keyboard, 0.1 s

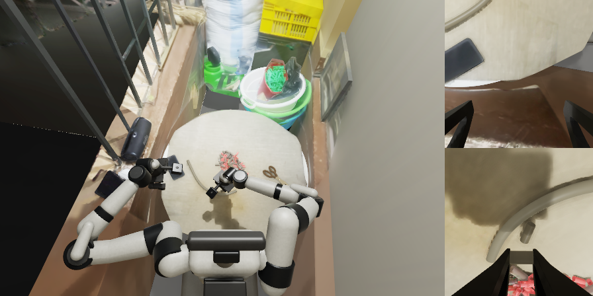R 40 1185 484, 0 100 0, -73 0 69, 21. L -229 1020 453, 17 99 0, 0 0 -100, 86. Camera 1242, 2 86 52, 100 -3 0

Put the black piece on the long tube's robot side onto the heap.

R> d7 w12 e1 x3
